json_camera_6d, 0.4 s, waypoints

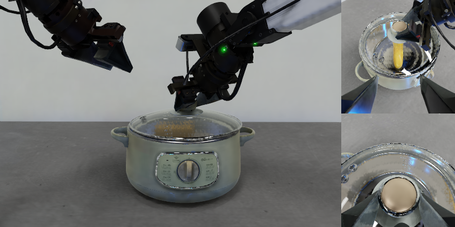R 36 -18 707, -41 51 75, 83 -14 55, 46. L -91 -81 570, 53 50 69, 72 16 -67, 51. Camera 334, 0 -97 -24
{"right": {"position": [0.036, -0.018, 0.707], "rotation": [-0.386, -0.847, 0.365, 0.825, -0.140, 0.547], "gripper": 0.046}, "left": {"position": [-0.091, -0.081, 0.570], "rotation": [0.444, -0.852, 0.277, 0.724, 0.159, -0.671], "gripper": 0.051}}

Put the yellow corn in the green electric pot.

{"right": {"position": [0.036, -0.015, 0.707], "rotation": [-0.390, -0.842, 0.372, 0.825, -0.140, 0.548], "gripper": 0.007}, "left": {"position": [-0.091, -0.081, 0.570], "rotation": [0.443, -0.852, 0.278, 0.725, 0.158, -0.671], "gripper": 0.052}}
